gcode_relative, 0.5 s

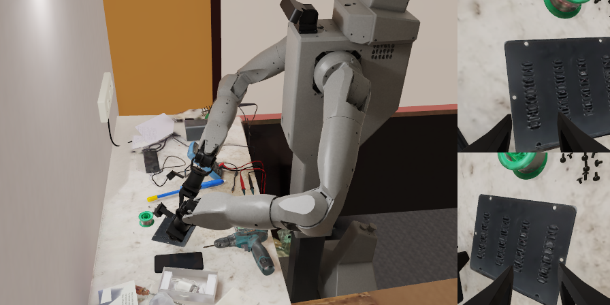R 541 101 64, 47 29 -83, -20 -89 -42, 41. L 576 231 47, 32 -42 -85, -51 -83 23, 42. Camera 525 1582 1316, -9 -82 -56, -99 11 0

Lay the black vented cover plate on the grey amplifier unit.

T1 G91 G1 X-6.7 Y0.4 Z-15.9 A0.0 B0.2 C0.1 S41.5
T2 G91 G1 X4.4 Y0.6 Z-13.6 A0.1 B-0.5 C0.1 S41.9
